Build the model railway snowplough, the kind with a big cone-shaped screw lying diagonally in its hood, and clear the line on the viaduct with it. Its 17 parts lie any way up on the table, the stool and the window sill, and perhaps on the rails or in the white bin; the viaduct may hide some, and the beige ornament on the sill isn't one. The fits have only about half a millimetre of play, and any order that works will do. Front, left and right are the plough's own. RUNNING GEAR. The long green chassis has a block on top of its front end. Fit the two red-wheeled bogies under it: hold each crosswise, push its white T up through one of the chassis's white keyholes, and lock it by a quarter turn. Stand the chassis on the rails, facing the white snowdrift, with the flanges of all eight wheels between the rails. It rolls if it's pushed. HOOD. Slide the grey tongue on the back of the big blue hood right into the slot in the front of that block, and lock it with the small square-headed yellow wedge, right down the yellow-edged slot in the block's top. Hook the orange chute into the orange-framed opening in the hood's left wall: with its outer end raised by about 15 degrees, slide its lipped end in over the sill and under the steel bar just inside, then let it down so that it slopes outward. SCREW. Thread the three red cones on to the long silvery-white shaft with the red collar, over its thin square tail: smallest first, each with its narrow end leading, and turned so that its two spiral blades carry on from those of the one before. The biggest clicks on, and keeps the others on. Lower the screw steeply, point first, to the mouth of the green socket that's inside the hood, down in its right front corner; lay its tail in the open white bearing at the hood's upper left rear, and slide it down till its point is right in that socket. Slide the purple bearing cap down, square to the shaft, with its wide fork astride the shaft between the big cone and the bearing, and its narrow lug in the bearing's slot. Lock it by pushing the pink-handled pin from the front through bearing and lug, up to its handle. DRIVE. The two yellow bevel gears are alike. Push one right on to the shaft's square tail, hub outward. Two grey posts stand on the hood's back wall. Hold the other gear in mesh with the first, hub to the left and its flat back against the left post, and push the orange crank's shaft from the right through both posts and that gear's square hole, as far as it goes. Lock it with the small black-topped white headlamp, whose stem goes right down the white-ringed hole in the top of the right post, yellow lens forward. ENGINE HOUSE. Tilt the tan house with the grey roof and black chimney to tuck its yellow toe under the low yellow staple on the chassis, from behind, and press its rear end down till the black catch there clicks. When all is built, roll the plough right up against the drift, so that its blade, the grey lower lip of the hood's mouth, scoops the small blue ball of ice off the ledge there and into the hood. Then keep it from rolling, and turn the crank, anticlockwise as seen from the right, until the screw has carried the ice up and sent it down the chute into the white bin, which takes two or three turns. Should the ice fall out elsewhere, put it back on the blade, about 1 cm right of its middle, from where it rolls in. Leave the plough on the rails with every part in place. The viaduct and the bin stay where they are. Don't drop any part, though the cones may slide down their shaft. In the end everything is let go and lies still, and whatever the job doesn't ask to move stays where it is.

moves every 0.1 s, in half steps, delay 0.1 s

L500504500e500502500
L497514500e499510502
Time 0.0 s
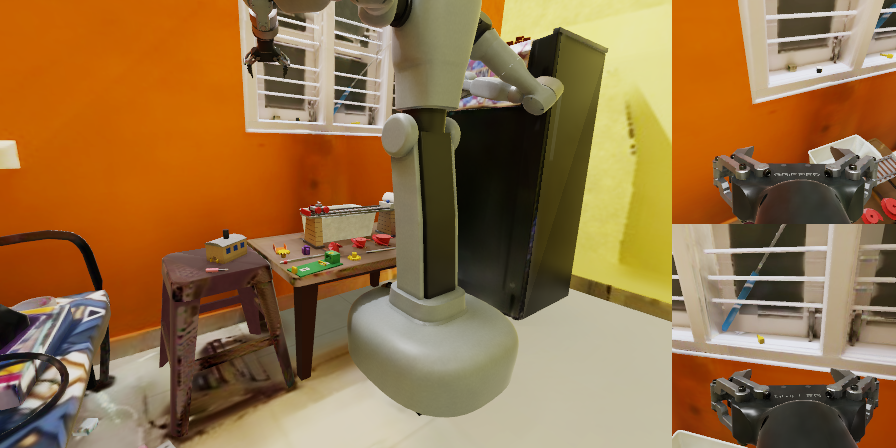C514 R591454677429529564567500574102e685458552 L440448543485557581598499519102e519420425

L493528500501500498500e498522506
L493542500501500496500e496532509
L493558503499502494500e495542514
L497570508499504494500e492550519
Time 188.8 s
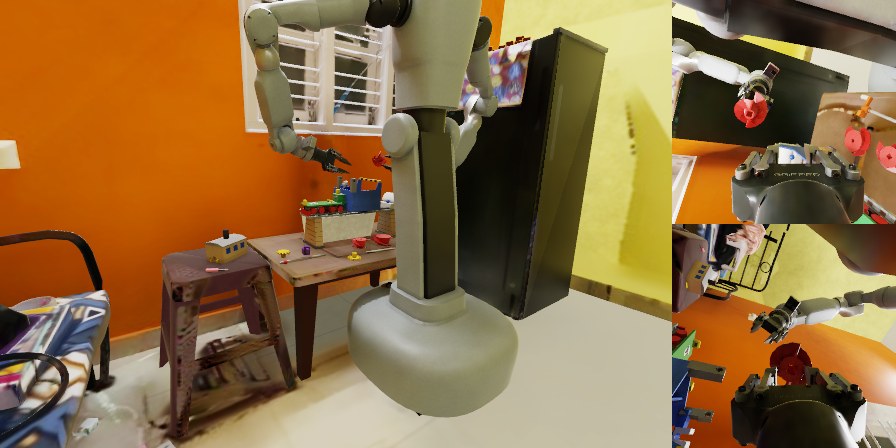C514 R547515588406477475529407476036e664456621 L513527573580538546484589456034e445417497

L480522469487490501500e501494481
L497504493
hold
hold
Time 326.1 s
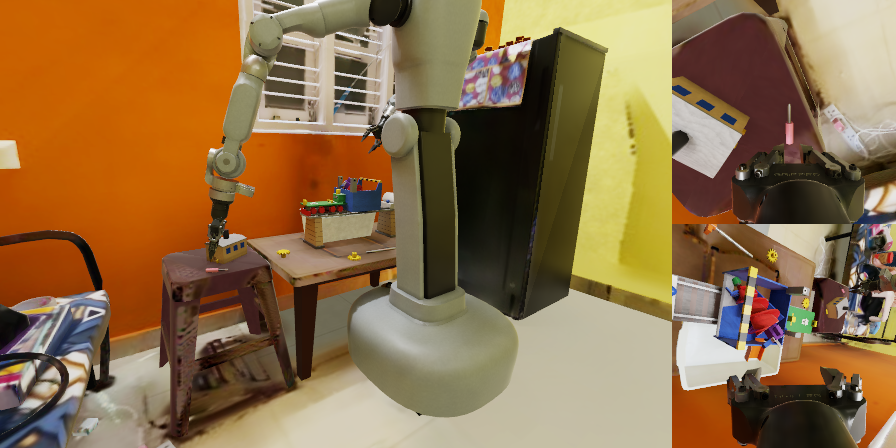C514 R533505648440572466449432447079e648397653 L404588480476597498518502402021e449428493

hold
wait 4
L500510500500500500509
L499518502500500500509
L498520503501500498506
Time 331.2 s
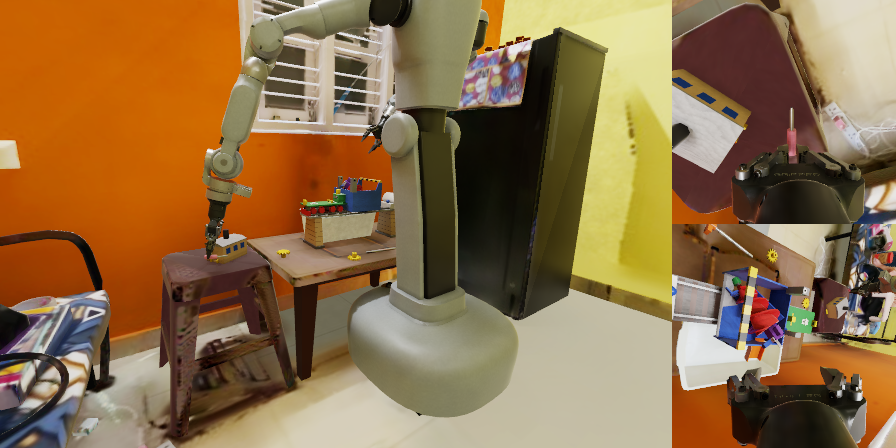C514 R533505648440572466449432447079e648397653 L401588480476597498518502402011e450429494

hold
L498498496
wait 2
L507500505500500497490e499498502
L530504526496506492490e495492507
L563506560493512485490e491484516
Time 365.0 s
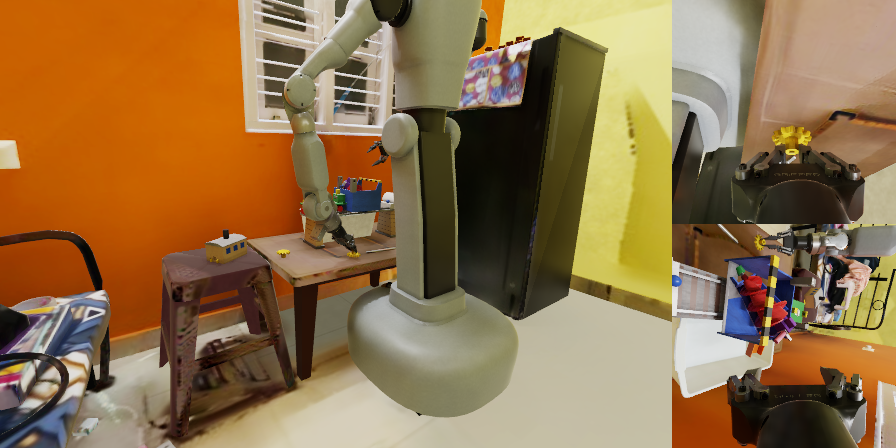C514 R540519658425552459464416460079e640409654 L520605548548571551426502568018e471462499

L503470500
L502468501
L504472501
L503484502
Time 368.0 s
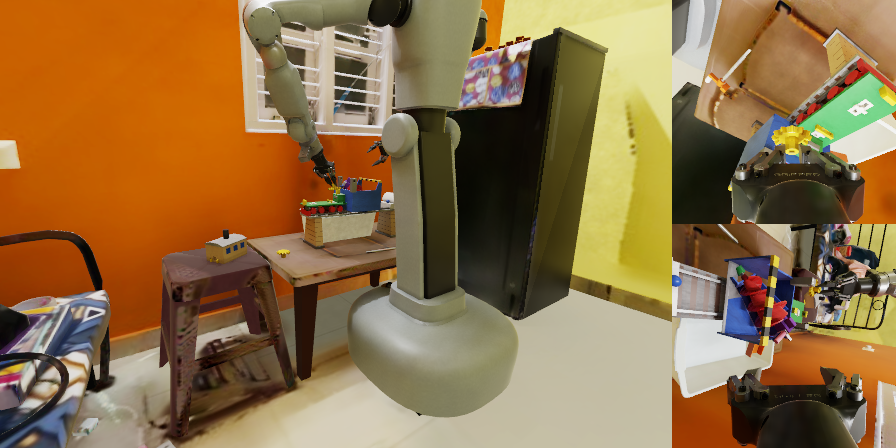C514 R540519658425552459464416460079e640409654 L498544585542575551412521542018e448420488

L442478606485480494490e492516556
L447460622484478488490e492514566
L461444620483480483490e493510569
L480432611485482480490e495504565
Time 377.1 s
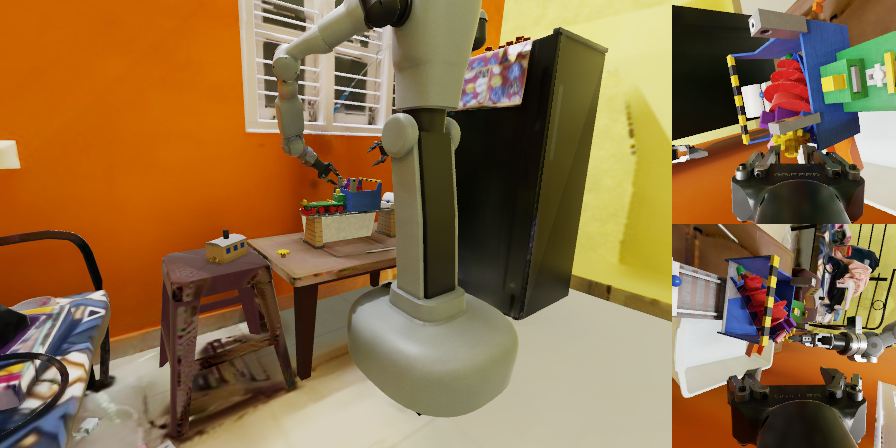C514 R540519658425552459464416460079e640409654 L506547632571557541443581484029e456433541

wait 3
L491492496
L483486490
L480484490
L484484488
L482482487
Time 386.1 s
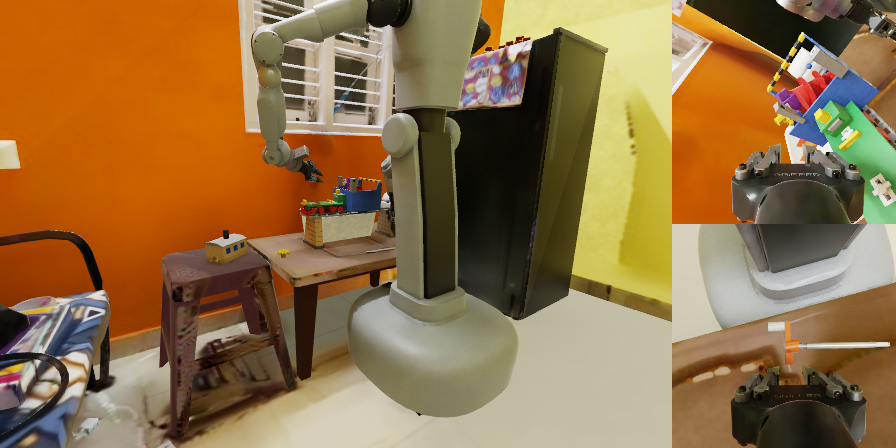C514 R569600588509599488406504467030e608457633 L485540605551538577521581446029e448428506

L477546388476446465500e509502433
L472546384476446468500e508498437
L469544385477450474500e508494444
L472538394480458480500e508492454
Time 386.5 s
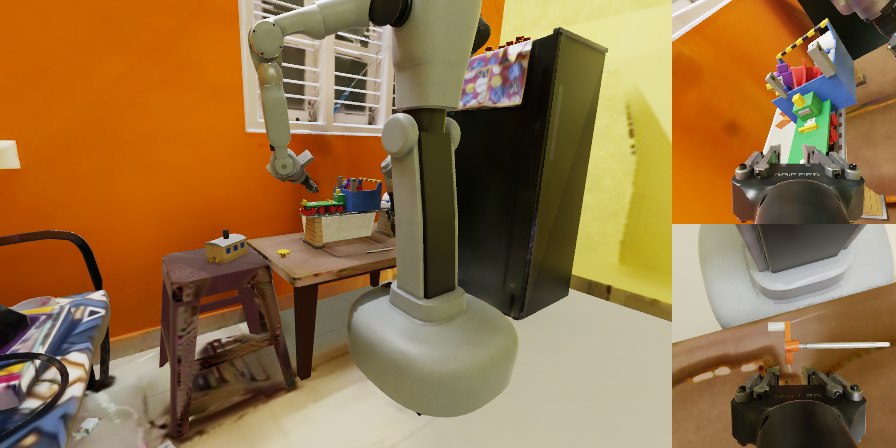C514 R569600588509599488406504467030e608457633 L478549583528542586561562451029e449428493

L477528415485468487500e506492465
L488518447490480493500e504496481
L496508478495492497500e500498493
L501502496
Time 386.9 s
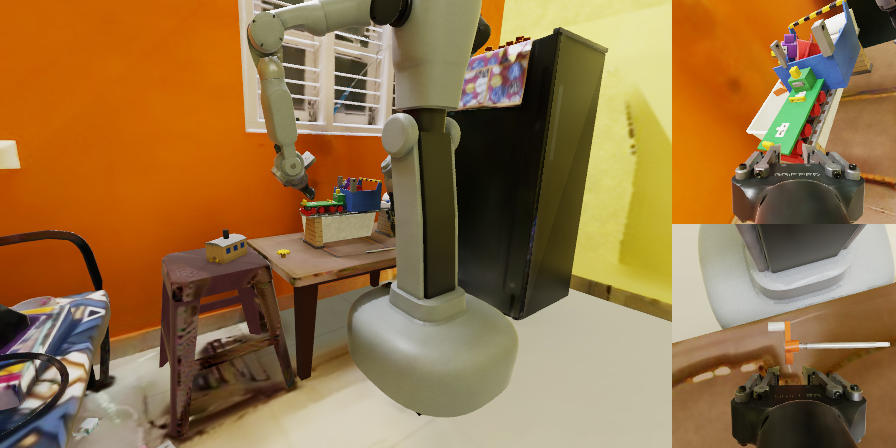C514 R569600588509599488406504467030e608457633 L474554568514549586575552459029e450427487

hold
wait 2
L496506499e501504498
L488520503496494499500e504512501
L475540511492488497500e509526501
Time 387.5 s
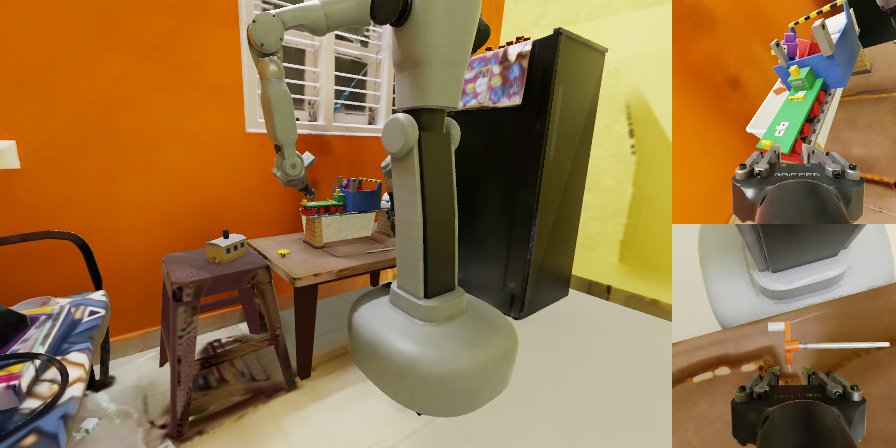C514 R569600588509599488406504467030e608457633 L473555568513549586576551459029e451428487

L471556516492484494500e516540499
L458568514489478492500e523548495
L452578505487474488500e529554491
L447584494486468485500e535558486
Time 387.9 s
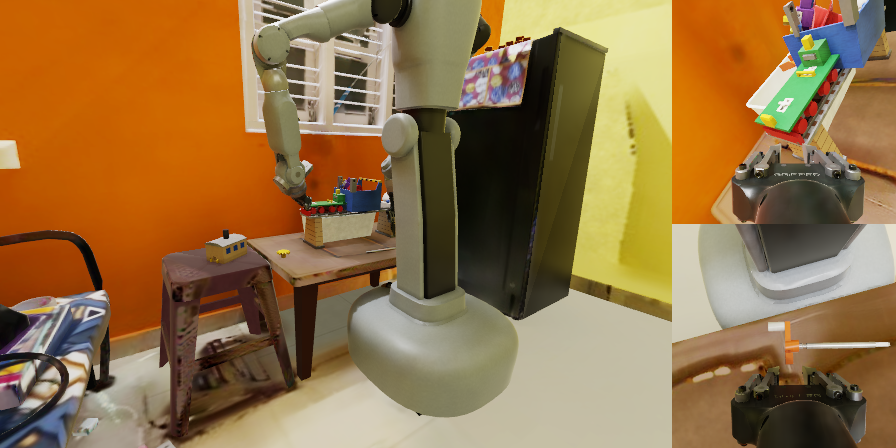C514 R569600588509599488406504467030e608457633 L467567571505555583584543467029e455436486

L447588477484462481500e542560479
L449588458485456477500e548558470
L451582441489454475500e553556467
L457578423489454475500e556550463
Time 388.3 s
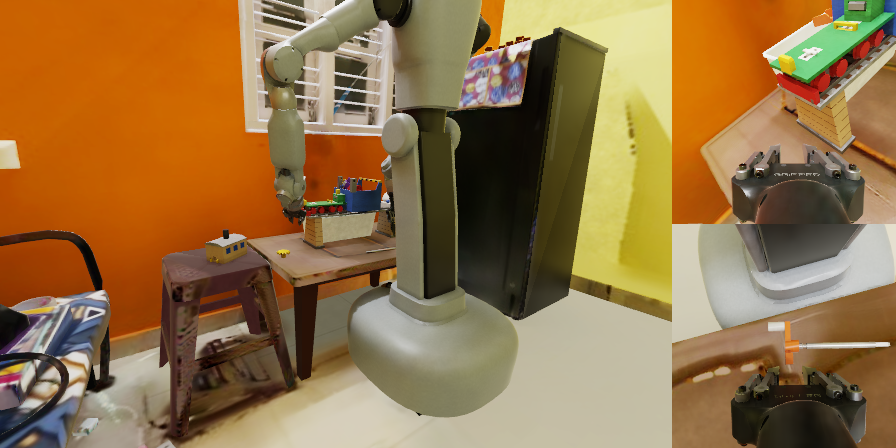C514 R569600588509599488406504467030e608457633 L458584566492564577596525490029e463448482

L459568409490456476500e554540462
L465556408493458478500e551532463
L472546411494464484500e545526468
L479532429497474488500e535518476
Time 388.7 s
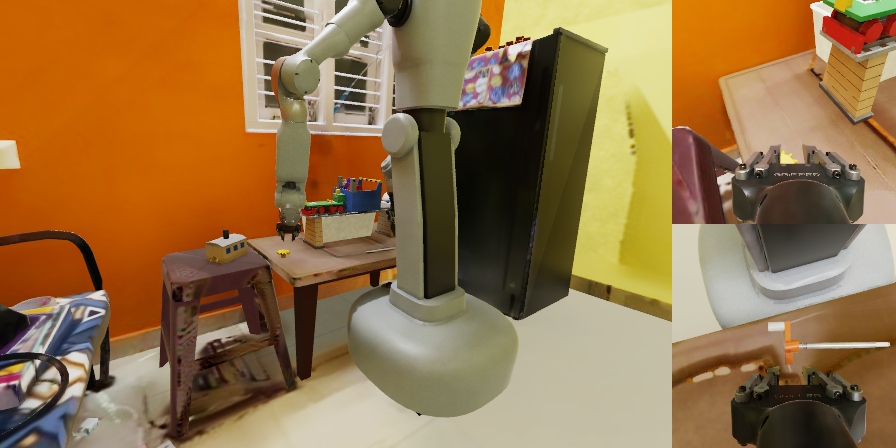C514 R569600588509599488406504467030e608457633 L452597549481570569598507519029e474456474

L488518455497484493500e520510485
L492508480498492499500e509504494
L499504494
hold
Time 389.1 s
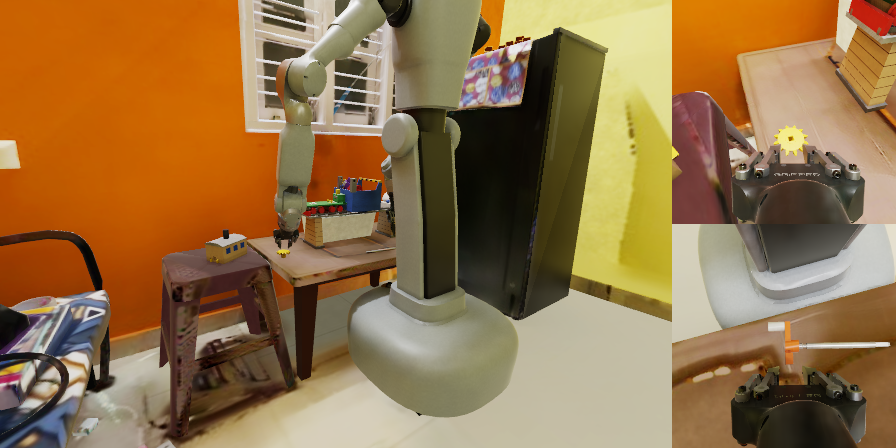C514 R569600588509599488406504467030e608457633 L450600542478572566596503529029e478458471

hold
hold
hold
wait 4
L500500500500500500540
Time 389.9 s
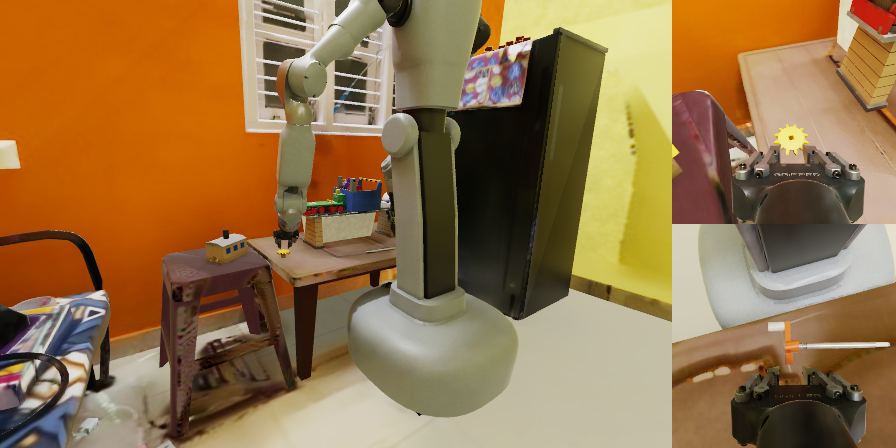C514 R569600588509599488406504467030e608457633 L450600541478572566596503529029e478458471

L500500500500500500540
L500500500500500500532
L500500500500500500514
L500500500500500500505
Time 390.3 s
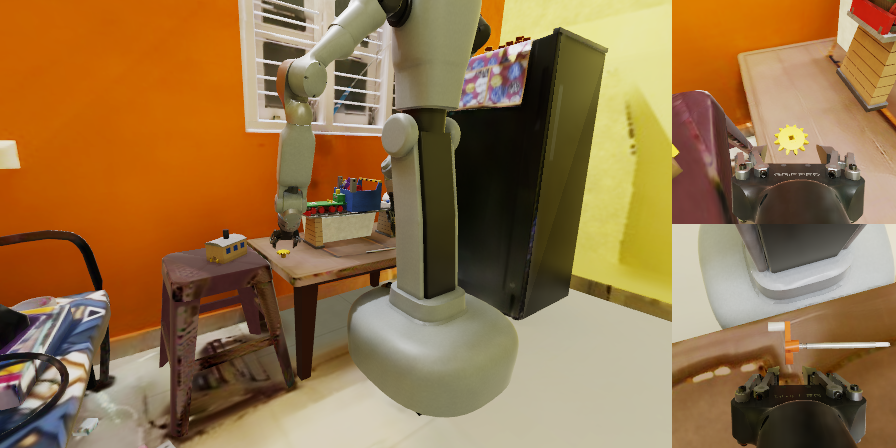C514 R569600588509599488406504467030e608457633 L450600541478572566596503529070e478458471

hold
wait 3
R500510500 L500508507
R501520498 L498514513
R501522496 L497514518
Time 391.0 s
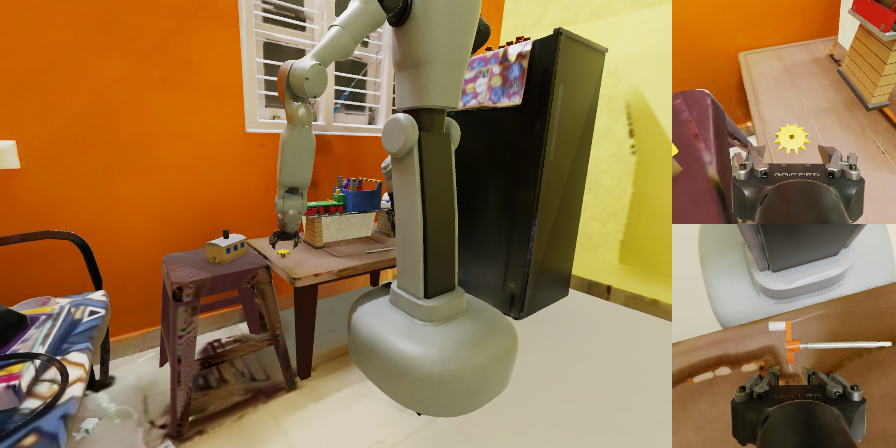C514 R569602588509599488406505468030e608458633 L450601542477572566595503530072e478459472

R501520496 L493512513
R500518497e510518485 L495512511
R500512497e515516486 L499510509
R501510496 L500508507
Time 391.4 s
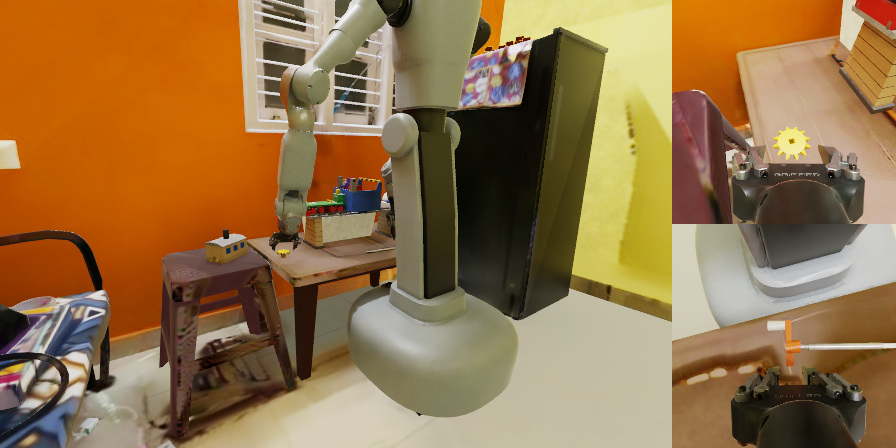C514 R569605587509599489406504467030e608461630 L449604545477572566595503530072e480462475

R503512500 L498510506
R500512500 L499510509
R498512496 L499508509
R498510496 L500506507
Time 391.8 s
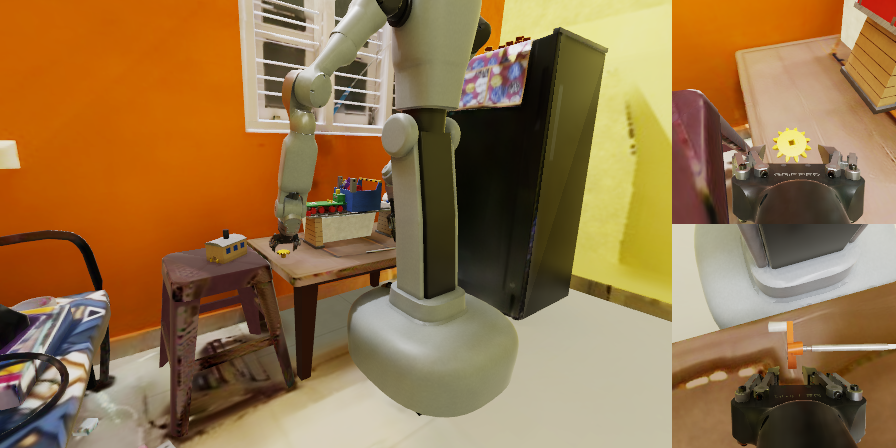C514 R570607587509599488406505468030e610463628 L448605546477572566595503530072e481464477

R498510496e512514487 L498508506
R497510498e513516485 L500508507e512512504
R501510496 L500508507e513510502
R502510501 L497506505
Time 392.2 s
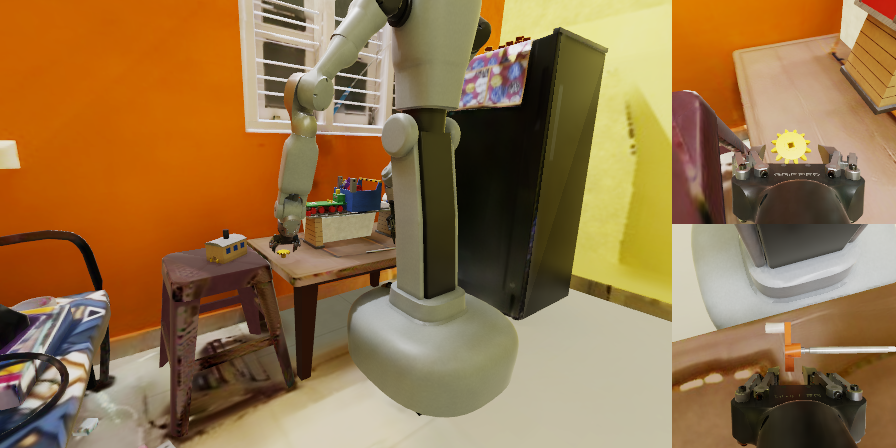C514 R570609586509599488406504467030e611465626 L448607548477572566596503529072e482465478

R500510500 L498508503
R498510496 L497506508
R498510496 L499506509
R498510496 L499508509
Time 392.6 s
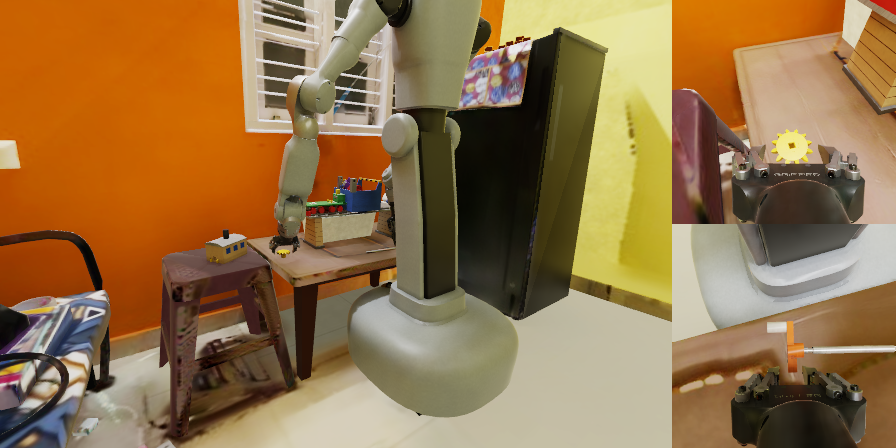C514 R570611587509599488406505468030e611466625 L448608548477572566595503530072e484467480

R497508498e511512488 L497506508
R497504498e513510489 L499502504
hold
hold
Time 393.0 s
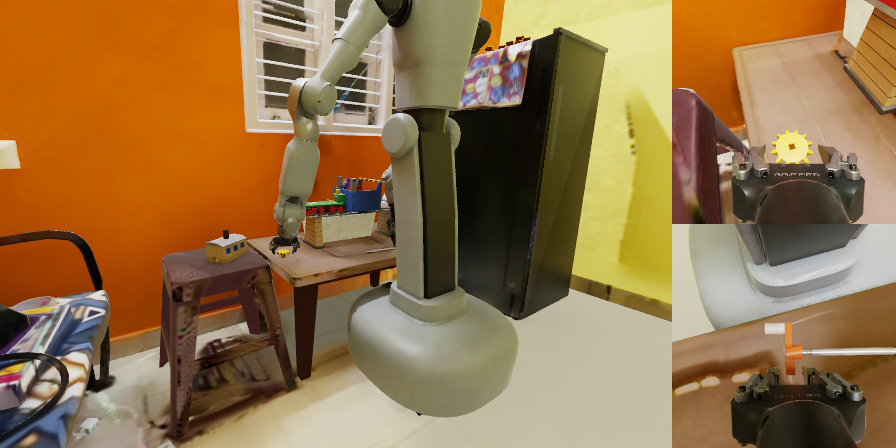C514 R570612586509599488406504467030e612467623 L447609549477572566595503530072e484468481

hold
hold
R500500500500500500469 L500498503
R500500500500500500469 L499496504
R500500500500500500481 L498496503
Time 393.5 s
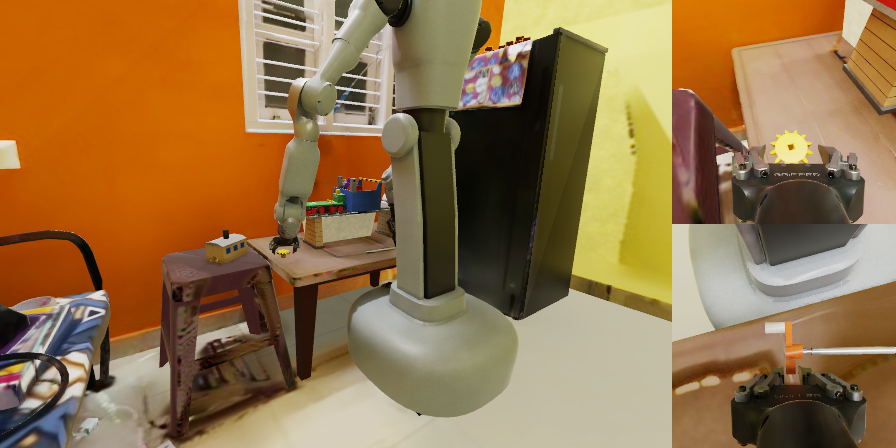C514 R570612586509599488406504467016e612467623 L448609550478572566596503529073e484468481

R500500500500500500489
R500500500500500500489
R500500500500500500489
L498502499498500499460
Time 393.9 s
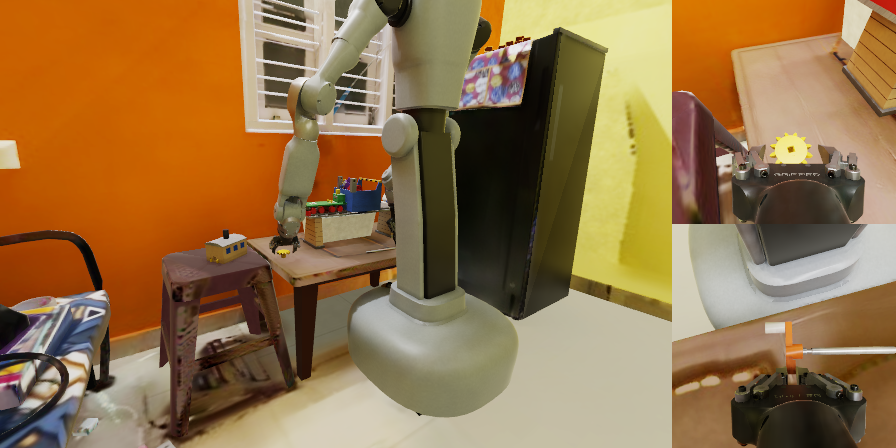C514 R570612586509599488406504467012e612467623 L448609550478572566596503529073e484468481

L498500499500500500460
L500500500500500500460
L500500500500500500460
L501500498500500500460
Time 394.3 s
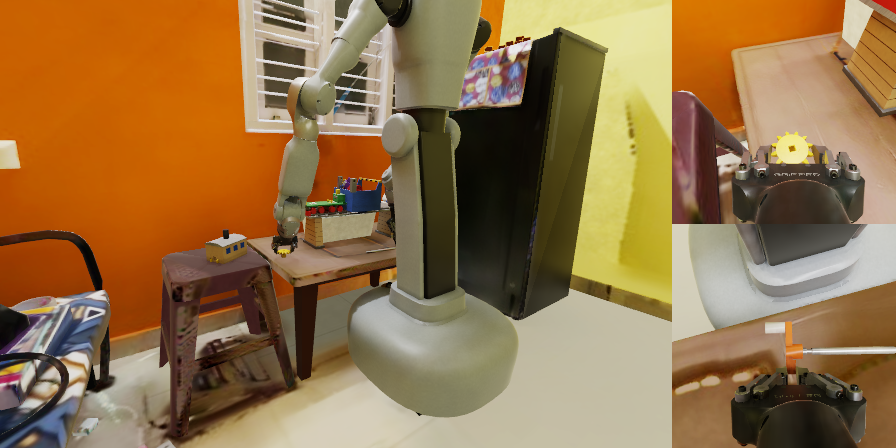C514 R570612586509599488406504467012e612467623 L447609550478572566596503529054e484467481

L500500500500500500460
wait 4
R500488500 L500488497
R500476500 L498476499
R497470500 L503472500
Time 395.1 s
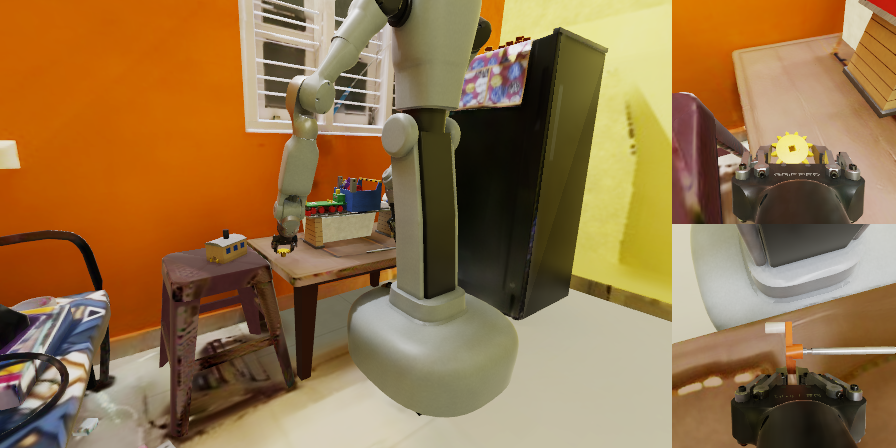C514 R571611586509599488406505467012e613467624 L447607550477572566596503529054e483466480

R494468501 L508470506
R494478498 L508478506
R492480497499502502490 L503478507500502500490
R492476497496504502490e523496506 L501476508502504501490
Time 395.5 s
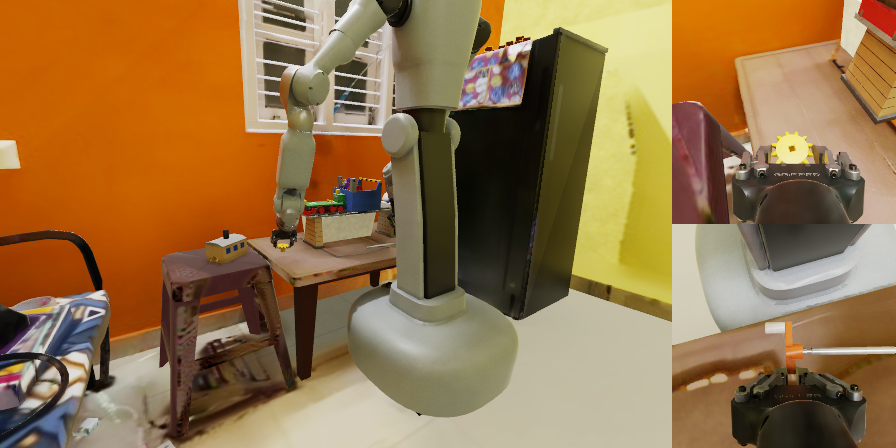C514 R571606586509599488406505467012e615465627 L447602550478572566596503529054e479461475

R494474498e524496507 L501472508502506501490
R493476495496504502490 L504472508500506503490
R494476491496504502490 L503472510
R491478496496506502490 L503474512499506502490
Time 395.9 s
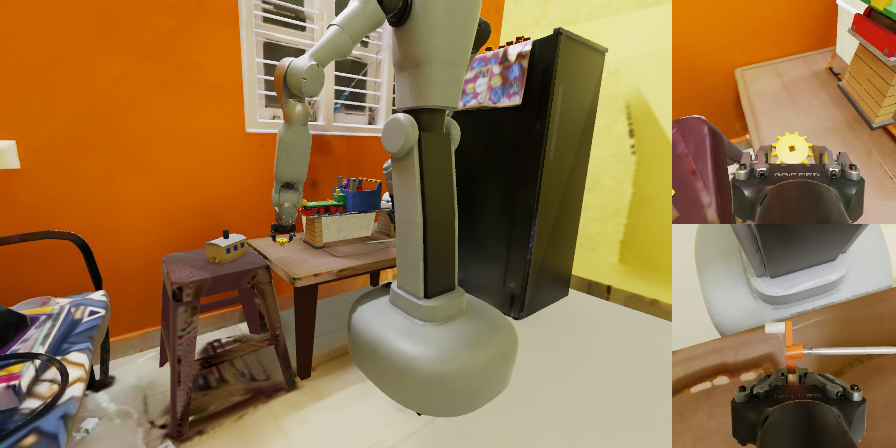C514 R570602585508599486405503470012e619464628 L446597551478571567597505526054e476457473

R491480496493508503490 L502476514500510503490
R490482493493508503490 L498474516500512503490
R489484495495508504490 L500474517500510503490
R487482493494508505490 L499472519502510504490
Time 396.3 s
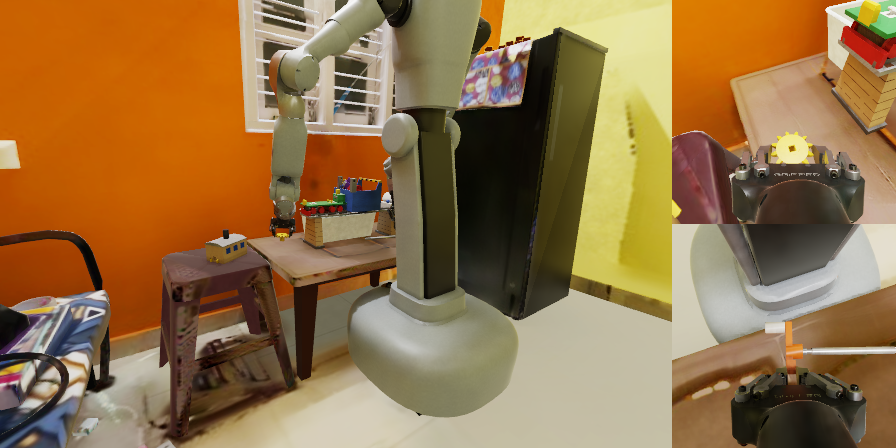C514 R569598584506598482403501475012e622462630 L446592553481571568598507519054e473453471

R489482495492510504490 L502474518502510504490
R492486497496506502490 L498480513500506503490
R489486495495506504490 L498480513499508504490
R488484489492508504490 L501478516501510506490
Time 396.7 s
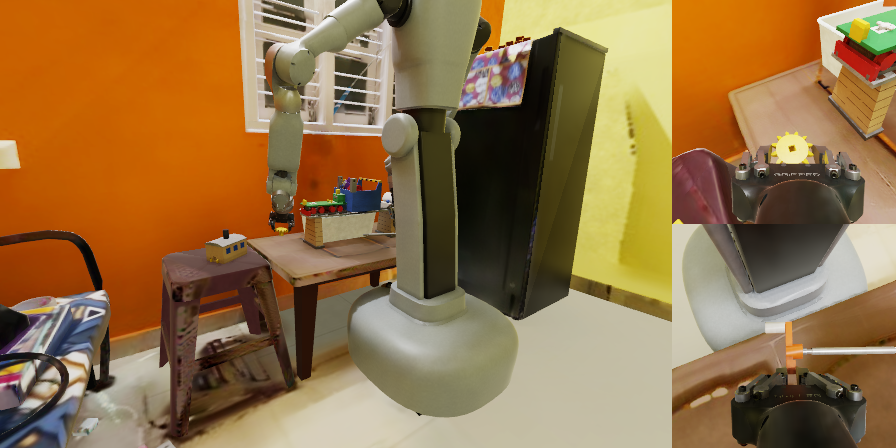C514 R568596583503597477402498480012e625461631 L445587556484571569599510513054e470449471

R490482493492510504490 L497474518501510506490
R490482490492510504490 L500474517501512506490
R490482490492510504490 L499472519500512507490
R491482489492510504490 L500474517500510507490
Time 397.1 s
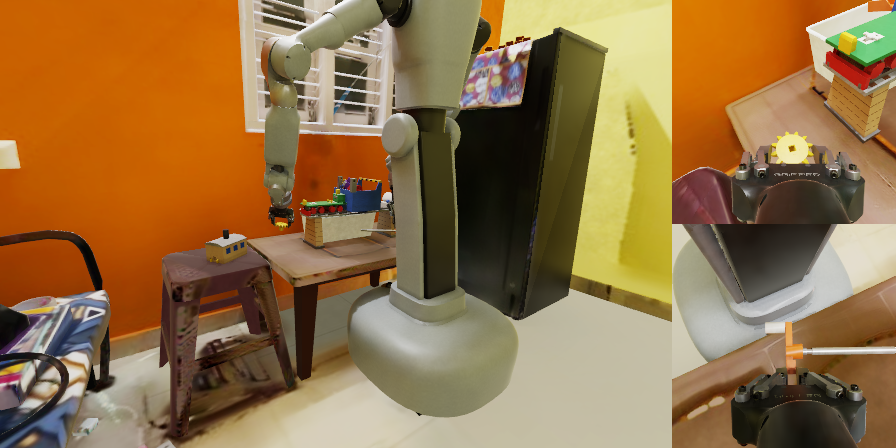C514 R567593582499596472401495487012e628460632 L445582559486570570599515505054e467446471

R489480487492512504490 L503474520501510508490
R489480485489512505490 L507476517501512508490
R488478486489514505490 L509476519502512511490
R489478487489514505490 L504474518502510511490
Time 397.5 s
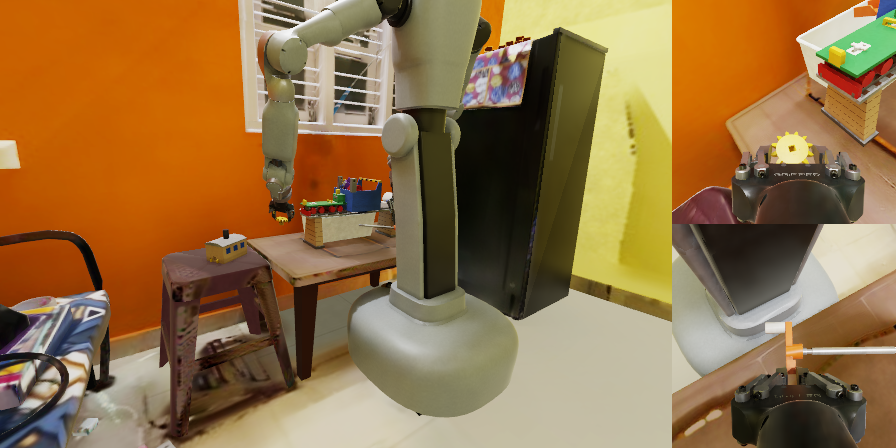C514 R565589579494594467400492496012e632459632 L445577562487569571598522497054e465442470

R489482487492510504490 L508480516501508508490
R489480487490512503490 L508480516502510511490
R487474484488514506490 L514478515502512514490
R486474485488516506490 L516476516501510516490
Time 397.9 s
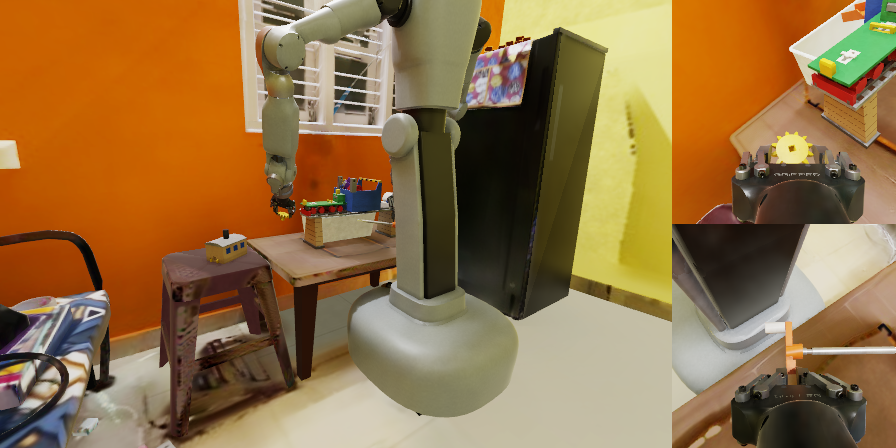C514 R563585577488591461401489506012e636458632 L446573565486567573595530490054e464440470

R490476483489514505490 L516480516502510514490
R486474485488514506490 L520480517502510514490
R487474484487516505490 L515480513501510516490
R488474486488516506490 L518478516501510516490
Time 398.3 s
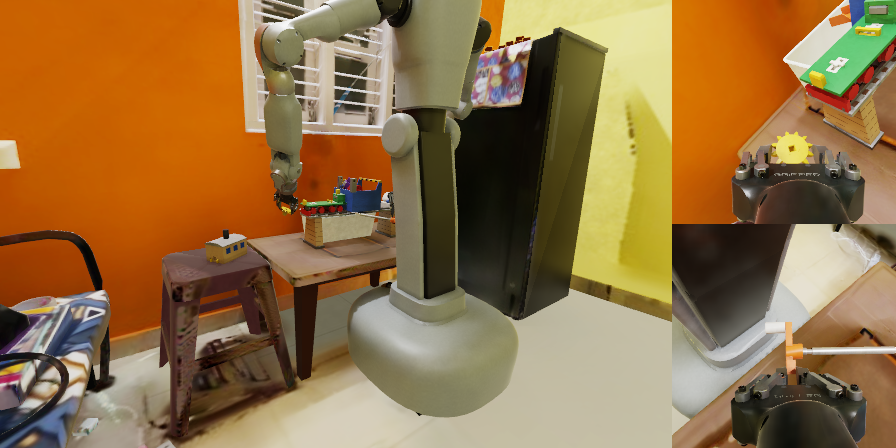C514 R561580575480587456402487517012e642457632 L449568568484564575589542483054e463438469

R487474484488514506490 L516482512502510514490
R489474485489514505490 L518480513502510514490
R486474485489514505490 L515482510501510516490
R486474485487516505490 L520478514503510517490
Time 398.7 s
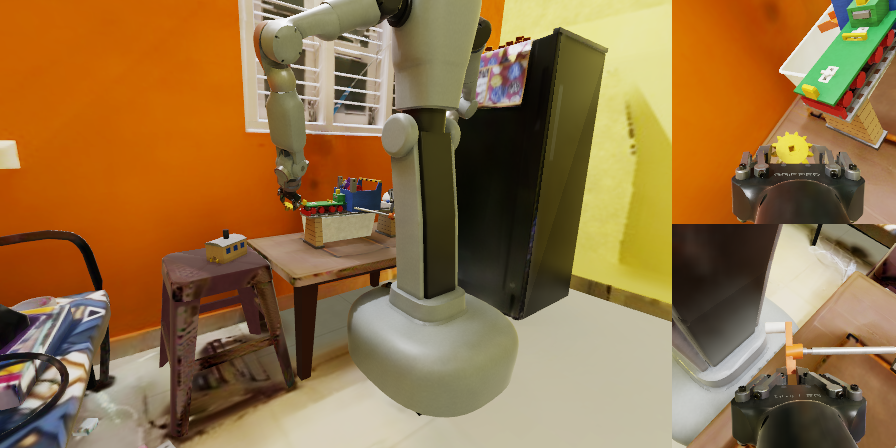C514 R559575572472583451405485529012e647456631 L451564571482561577582552477054e462437469

R488476486488516506490e529502486 L516482512502510514490
R489476487489514505490 L518482513502510514490
R488472482487514505490 L513480512503510517490
R484472484488516506490 L517478514501510516490
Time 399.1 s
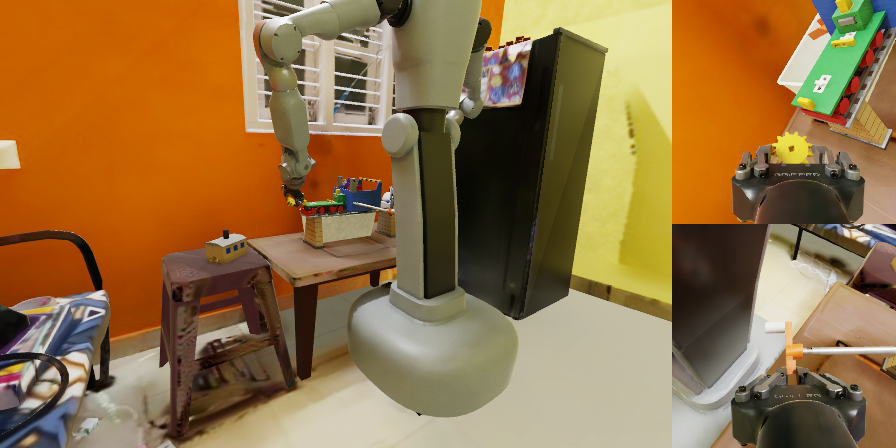C514 R557571570464577448410485540012e652456629 L454560574481558579573562472054e462436469

R488476486489516505490 L513480512501510516490
R489474485488514506490 L516478516504510515490
R488472486488514506490 L516480516502510514490
R489474485488516503490 L516478516501510516490
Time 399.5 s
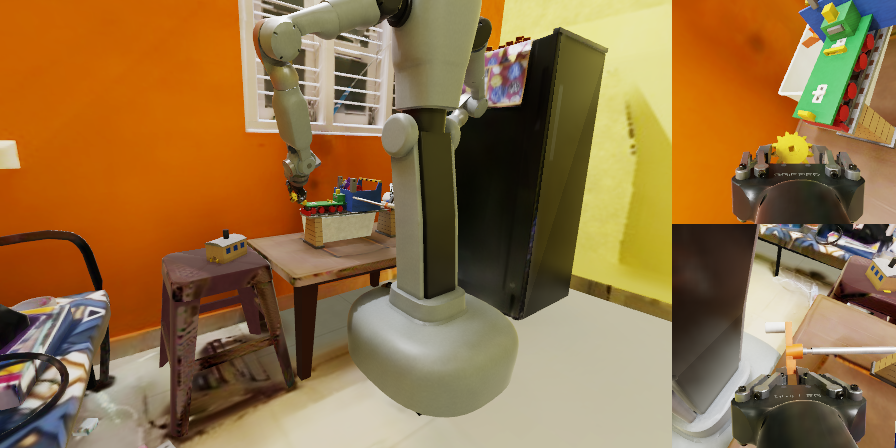C514 R555566567456572446415486551012e656456627 L457556576480555581563571468054e462436469

R486474485489514505490 L511478515503510517490
R488474486488514506490 L514480515502510514490
R488472486488516506490 L515480513501510516490
R489474485488516506490 L516476516503510517490
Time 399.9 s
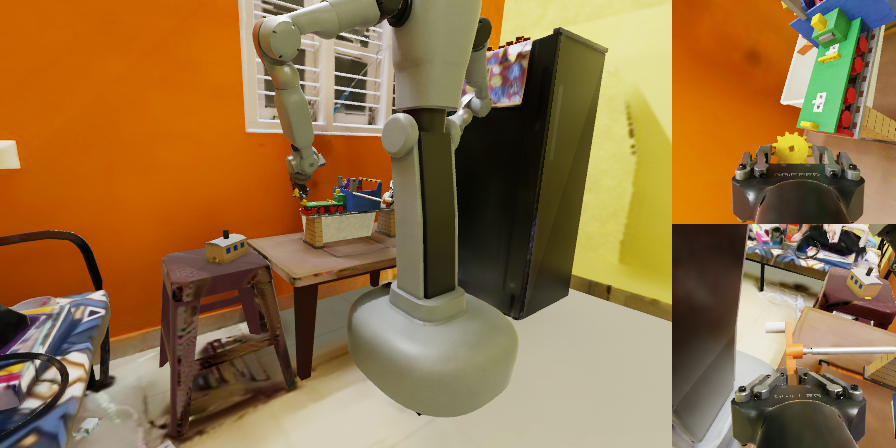C514 R553561565447566446422487561012e660455625 L460552579480551583552578464054e461435469

R489474485488514506490 L514478515502510514490
R489474487489514505490 L514480515502510514490
R488474486488516503490 L511478515503510517490
R487472484487516505490 L516478516503510517490
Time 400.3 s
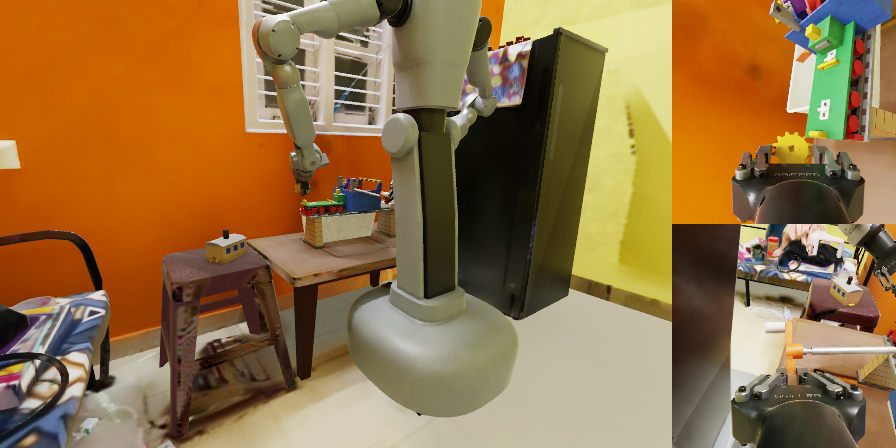C514 R551556562439559447429490570012e664455622 L462548582481548586539584462054e461435469

R489474485488514506490 L514478515502510514490
R489474487489514505490 L514480518502510514490
R488474486489514505490 L513480516501510516490
R486472485488514506490 L516480519500510514490
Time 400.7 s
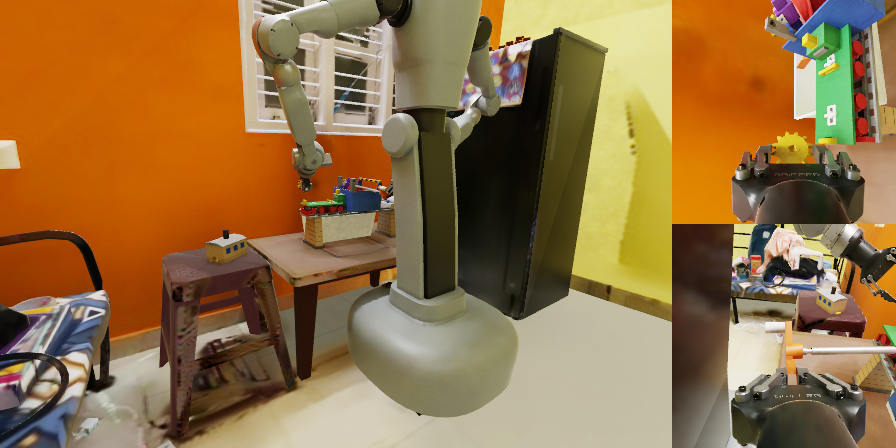C514 R549552560432553449438494578012e667455620 L465544585482544588526588461054e461434470

R489474485488516506490 L518482520500512514490
R490480493490512503490 L515482520500512514490
R490484497492508501490 L514484518500510514490
R484482506495508504490 L515482520501510513490
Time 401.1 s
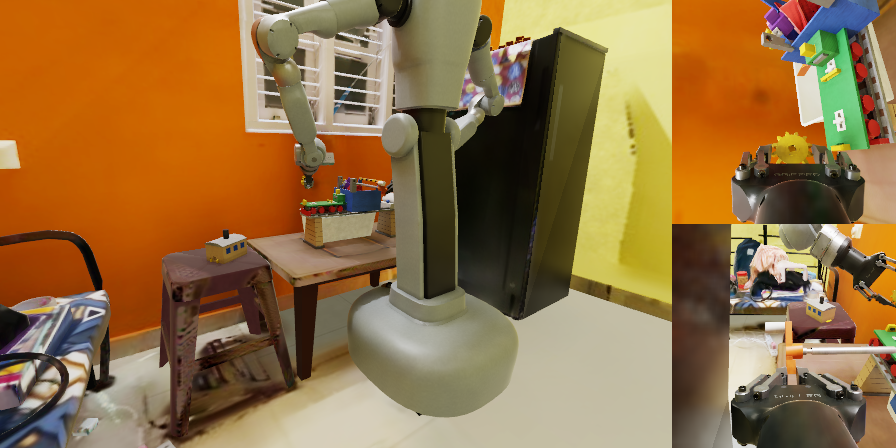C514 R547548558426548452445498584012e669455617 L468540589485543589512590459054e460434471

R486484502494508505490 L517484522499510512490
R490488500495506504490 L511488515499506509490
R494496501 L511488515499506509490
R497496500 L513490519497510510490
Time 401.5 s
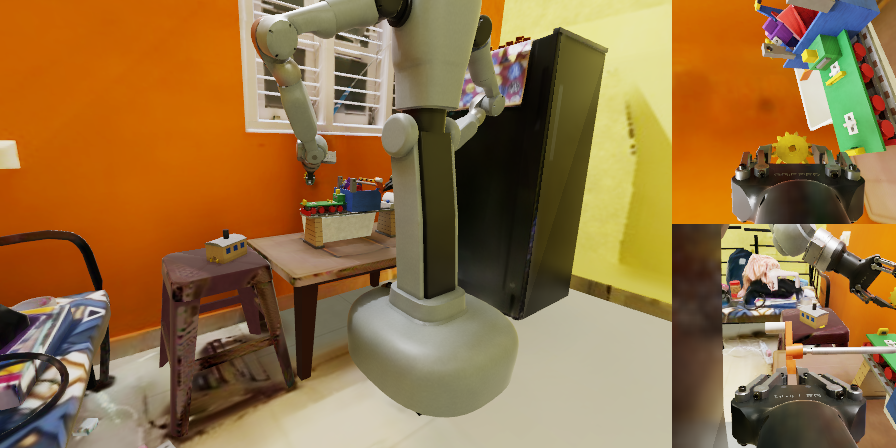C514 R545545558423544454449500586012e670456617 L471537592487542590502591458054e459434472

R496496499 L514484525496510512490
R497496500 L513484524496510512490
R497496500 L517486522499510509490
R497498500 L512488521497508510490
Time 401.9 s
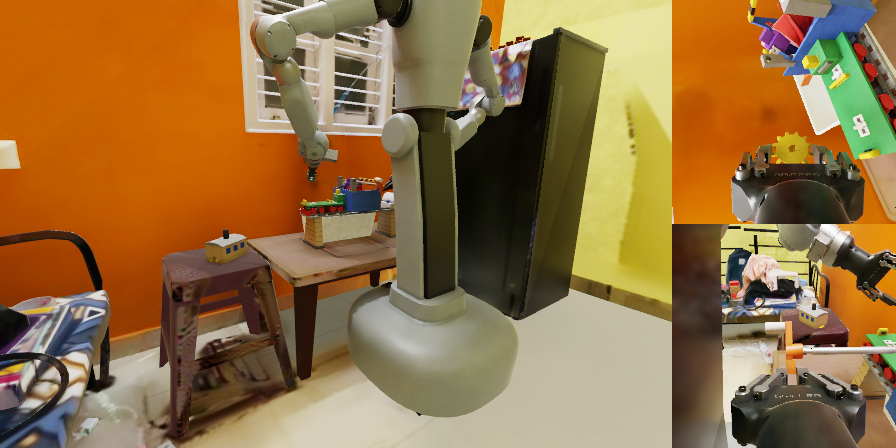C514 R545545558423544454449500586012e670456616 L474535597490543590491589456054e458433473

R497498500 L514490522497508510490
R497498500 L517486527497508510490
R497498500 L517488524496508509490
R497498500 L519486526496510509490
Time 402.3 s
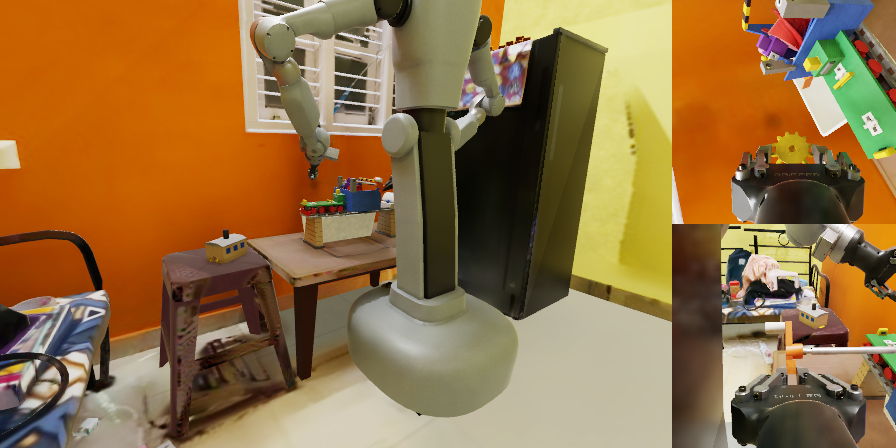C514 R545545558423544454449500586012e670456616 L476533601491545589481587454054e458434475

L512490518498508506490e504506498
L513490519498506506490e507510497
L513492519496506509490
L519486526497508508490
